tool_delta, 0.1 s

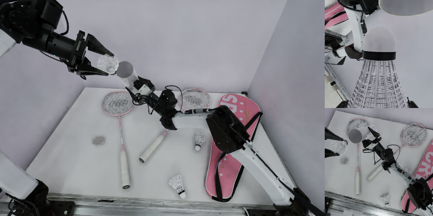R -122 415 637, -76 -37 54, -65 50 -57, 64. L -156 227 447, 88 46 12, 22 -62 76, 56. Camera 670, 2 66 75, 100 -2 0

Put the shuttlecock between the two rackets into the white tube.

R509506497499501499490 L494524505499497500497
